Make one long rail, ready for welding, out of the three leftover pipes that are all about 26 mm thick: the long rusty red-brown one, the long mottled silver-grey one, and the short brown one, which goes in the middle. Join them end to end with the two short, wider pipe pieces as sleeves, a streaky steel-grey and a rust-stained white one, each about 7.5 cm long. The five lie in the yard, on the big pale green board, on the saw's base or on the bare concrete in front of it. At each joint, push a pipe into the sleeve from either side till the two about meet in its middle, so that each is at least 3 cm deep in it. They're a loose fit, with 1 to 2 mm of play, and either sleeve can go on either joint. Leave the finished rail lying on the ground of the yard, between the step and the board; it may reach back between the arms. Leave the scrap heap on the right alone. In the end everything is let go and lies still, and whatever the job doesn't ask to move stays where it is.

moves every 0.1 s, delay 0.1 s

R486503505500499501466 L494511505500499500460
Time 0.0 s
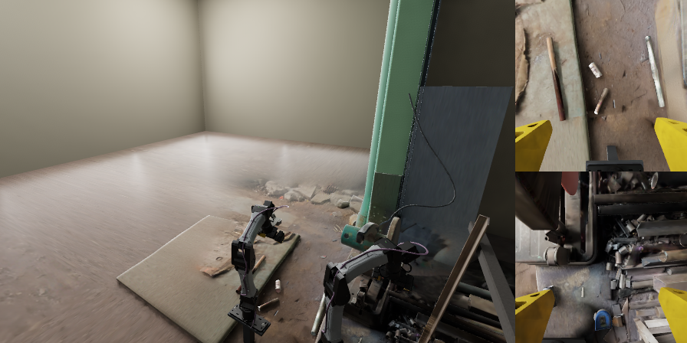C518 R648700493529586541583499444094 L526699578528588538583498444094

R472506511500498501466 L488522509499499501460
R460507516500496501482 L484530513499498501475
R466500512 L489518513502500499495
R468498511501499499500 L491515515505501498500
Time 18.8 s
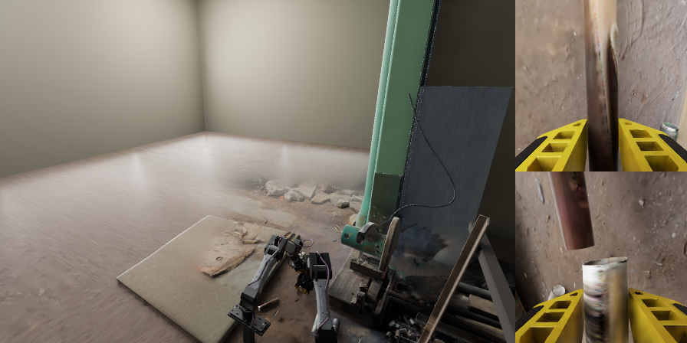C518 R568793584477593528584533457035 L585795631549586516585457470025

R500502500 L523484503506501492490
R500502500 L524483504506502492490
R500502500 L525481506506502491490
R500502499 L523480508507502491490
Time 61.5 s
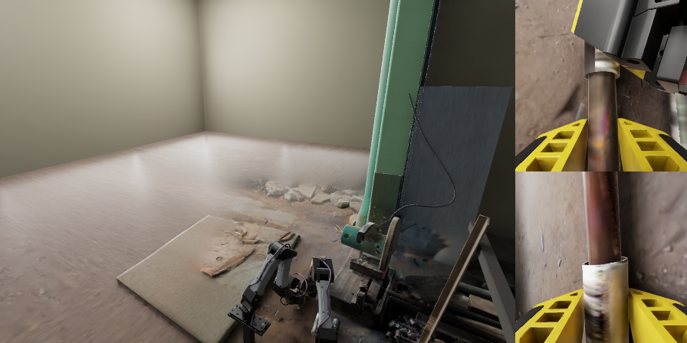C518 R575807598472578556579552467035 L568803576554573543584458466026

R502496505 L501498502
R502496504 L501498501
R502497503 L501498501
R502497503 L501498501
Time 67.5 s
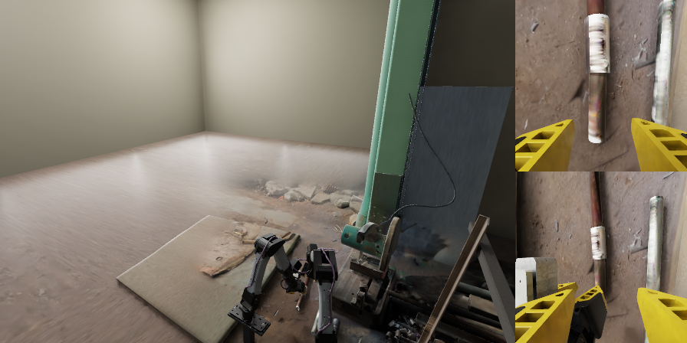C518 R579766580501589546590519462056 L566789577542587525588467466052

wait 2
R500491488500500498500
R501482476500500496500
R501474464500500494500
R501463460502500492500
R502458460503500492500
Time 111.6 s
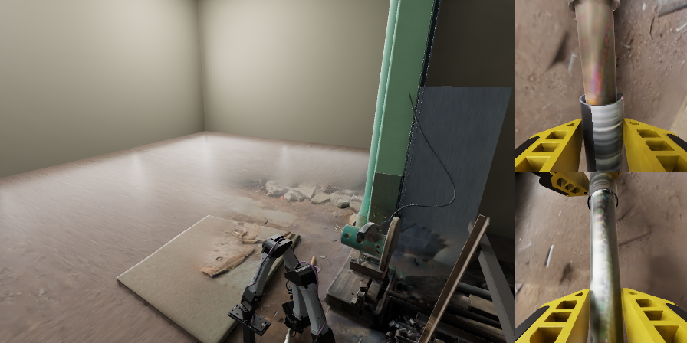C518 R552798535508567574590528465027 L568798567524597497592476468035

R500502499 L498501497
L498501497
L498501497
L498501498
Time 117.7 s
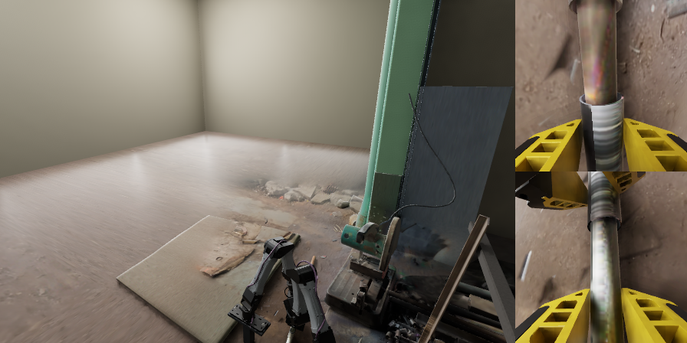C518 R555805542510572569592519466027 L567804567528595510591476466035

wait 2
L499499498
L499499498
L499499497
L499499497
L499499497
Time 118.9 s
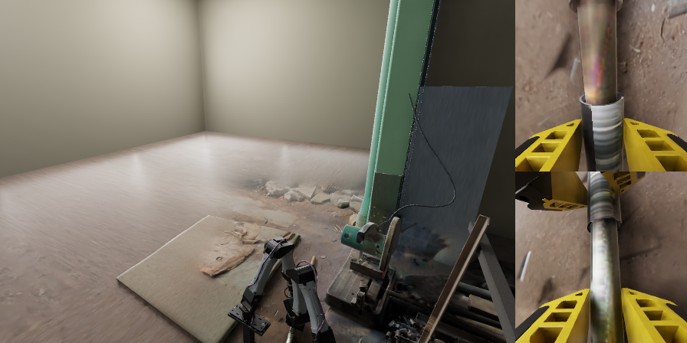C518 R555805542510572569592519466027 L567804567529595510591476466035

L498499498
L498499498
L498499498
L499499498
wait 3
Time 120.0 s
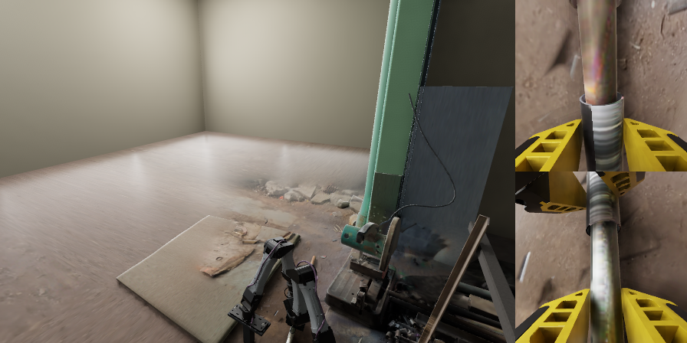C518 R555804543512570570592520465036 L566804566528596509591477466044

R500499499500500501515 L500499501500500500514
R498505492496498500500 L503499503
R498508487493497500500 L503497503
R497508485492497500500 L503495504
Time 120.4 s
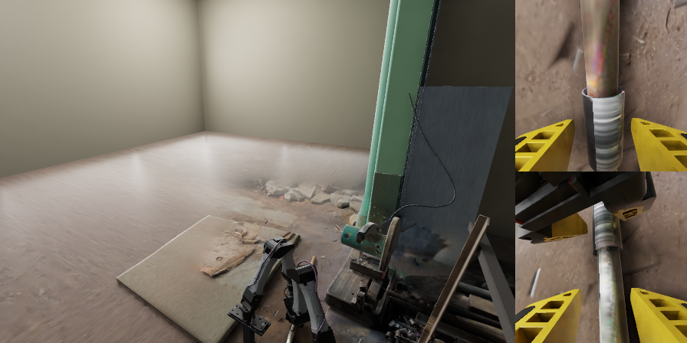C518 R556801546513566574591522464044 L566804566527596509591478466051

R498499481492496500500 L500485504
R499491477491496500500 L497476504
R501486475491497500500 L495470507
R501485476490497499500 L494469508
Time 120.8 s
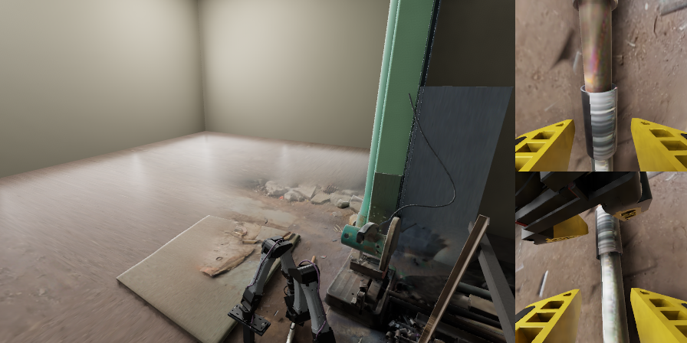C518 R556792546512564576590525464044 L566796566529595510591476466051

R505481477489497498500 L492466521
R509477477487496497500 L492461532
R511470480486496497500 L497456545
R512469484485495497500 L500455549
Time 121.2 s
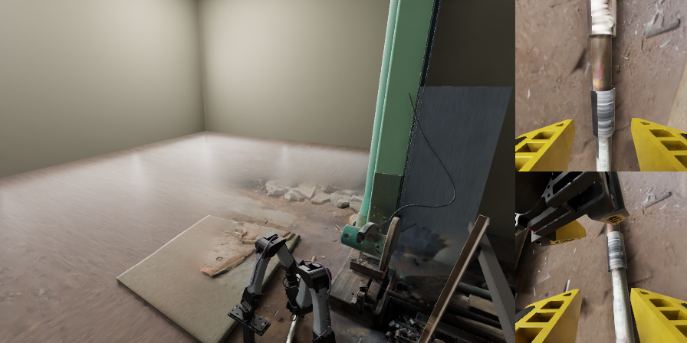C518 R558778547513561578589528464044 L564785575529595511592476468051

R510471486483494496500 L499457547500503501500
R508472488482493496500 L497460544498504502500
R503493484482492497500 L495470534497504502500
R499512480482492497500 L495482523497504503500
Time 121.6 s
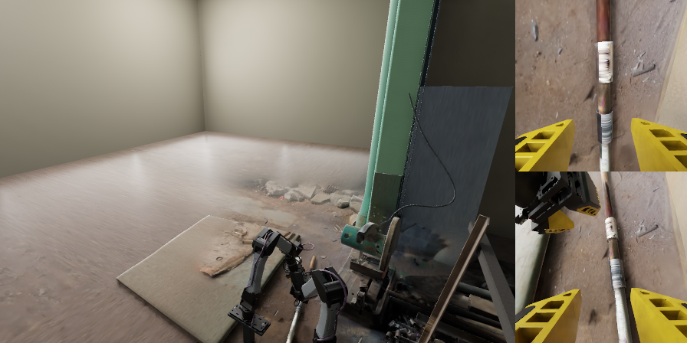C518 R562759550514561578588527462044 L565767593531594515591475467051

R495528477482492497500 L494497512495503504500
R494527479484492498500 L495505507494503504500
R493523483487493499500 L497504509496502503500
R493520485488493500500 L498501512
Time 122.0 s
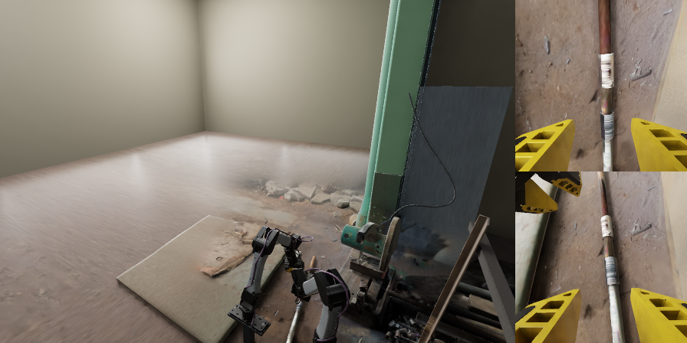C518 R563761548514565574590523462044 L564766594529595511591476466051

R494517488490494500500 L500500512
R496513491493496500500 L500500513
R497508495496498500500 L500501514
R499503498 L500502513
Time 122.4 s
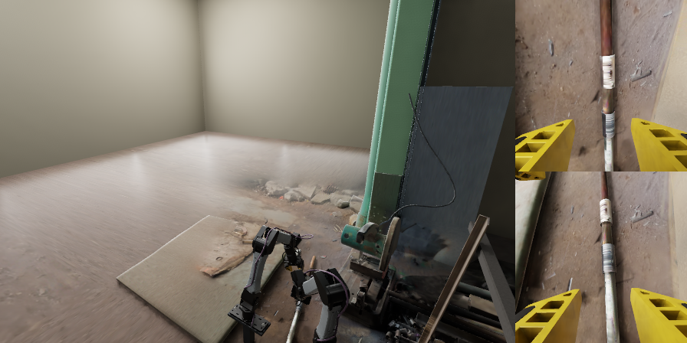C518 R561765545511572569591520465044 L564763596528595511591477466051

L501504511
L501505509
L501506508
L501506508
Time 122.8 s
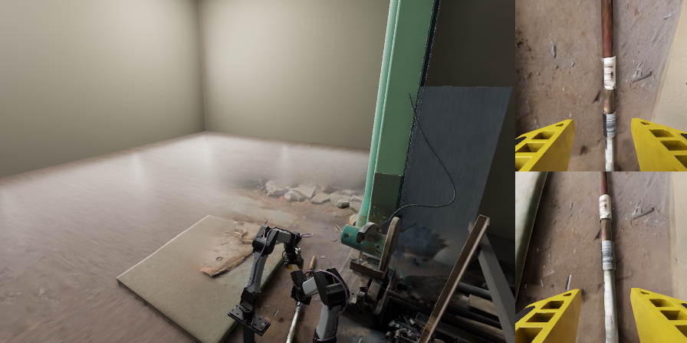C518 R561766545511572569591520465044 L564763597528596510591477466051

L502506508
L502506509
L501506507
L501503505
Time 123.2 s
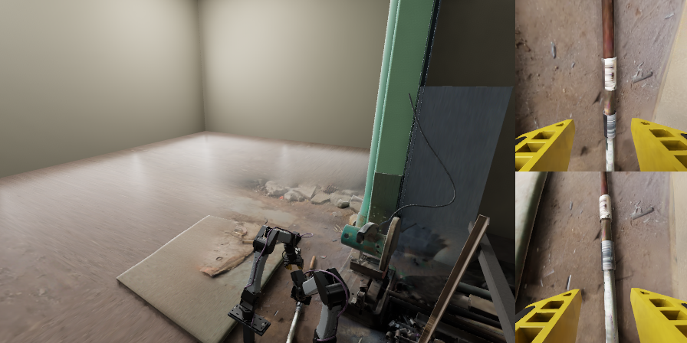C518 R561766545511572569591520465044 L564765598527596509591477466051

L502500503
L503499502
L502499502
hold
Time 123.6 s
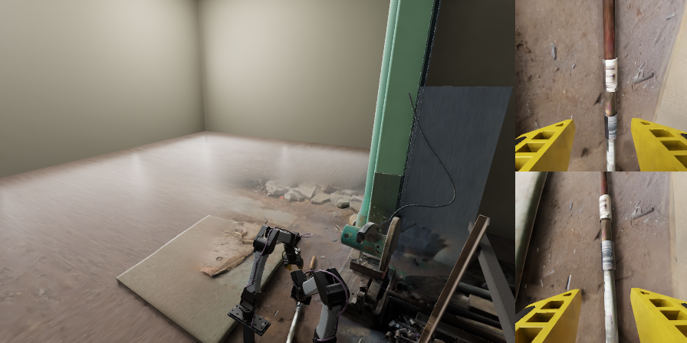C518 R561766545511572569591520465044 L564765599528596509591477466051

hold
hold
hold
hold
hold
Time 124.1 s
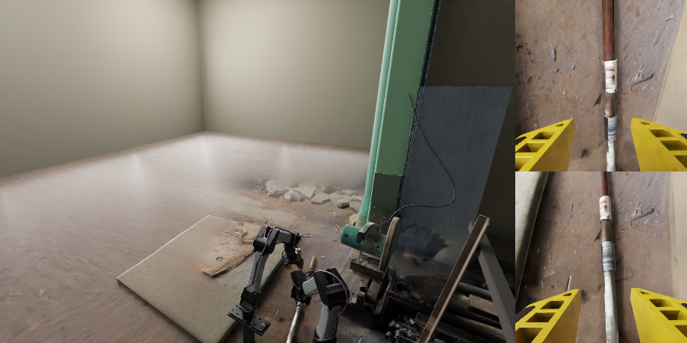C518 R561765545511571569591520465044 L564765599528595510591477465051

hold
hold
hold
hold
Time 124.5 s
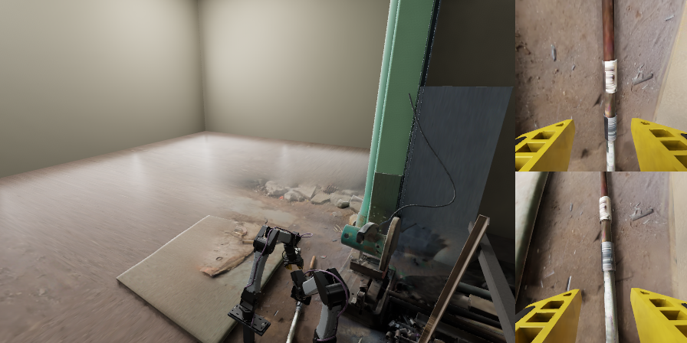C518 R561765545511571569591520465044 L564765599528595510591477465051

hold
hold
hold
hold
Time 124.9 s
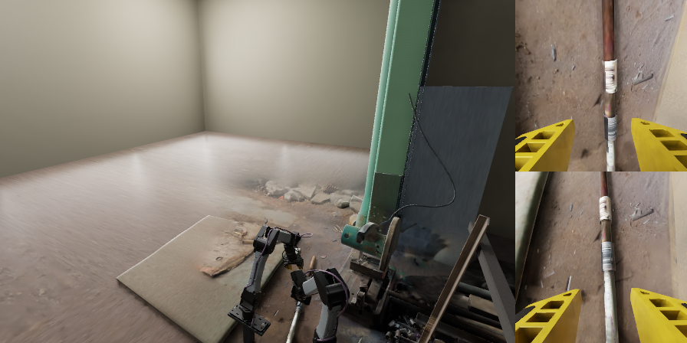C518 R561765545511571569591520465044 L564765599528595510591477465051

hold
hold
hold
hold
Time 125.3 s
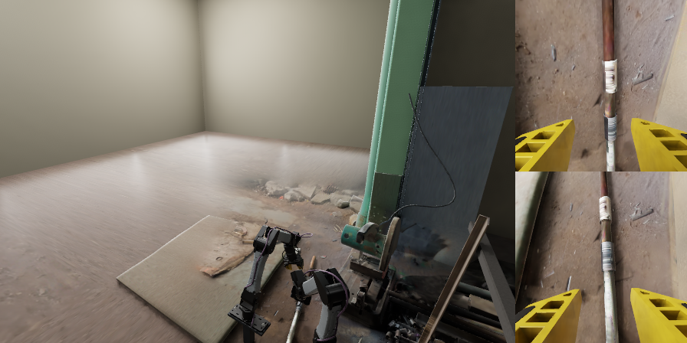C518 R561765545511571569591520465044 L564765599528595510591477465051

done
